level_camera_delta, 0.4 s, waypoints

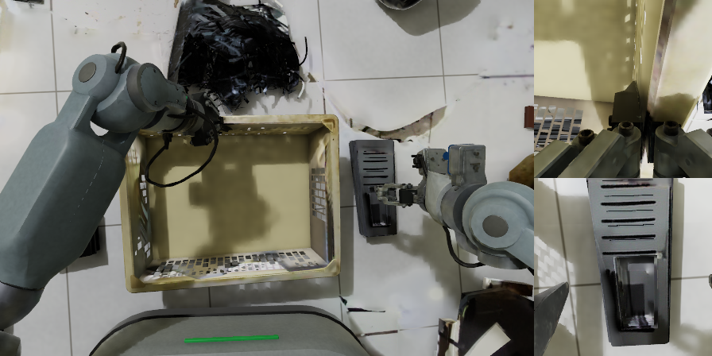R 347 741 7, -1 99 14, 100 0 6, 93. L 10 757 122, 49 87 0, -5 3 100, 3. Camera 886, 11 99 3, 99 -11 0

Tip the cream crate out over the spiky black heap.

R500500500500499499501 L502522492496502500497
